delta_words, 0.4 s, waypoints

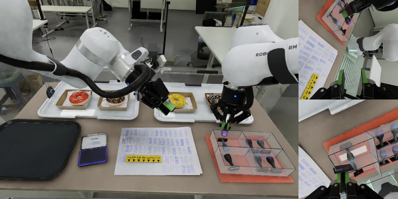R 293 464 423, 3 98 -17, 92 -10 -39, 9. L 73 370 409, 73 50 -47, 32 -85 -41, 37. Camera 573, 2 63 78, 100 -3 0

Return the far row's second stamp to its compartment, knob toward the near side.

R right 53 down 19 near 3 tipaway 4 ccw 18 tipright 10 close 9 L right 0 open 1
